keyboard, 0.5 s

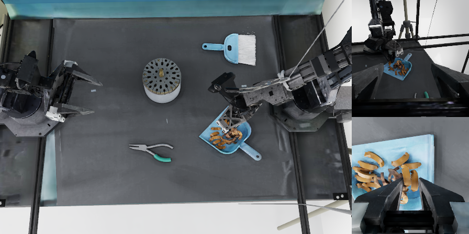R 206 939 265, -3 100 0, 79 2 62, 20. L -202 696 254, 98 3 -19, -19 -1 -98, 67. Camera 993, 1 96 28, 100 -1 0

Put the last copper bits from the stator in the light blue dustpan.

R> x20
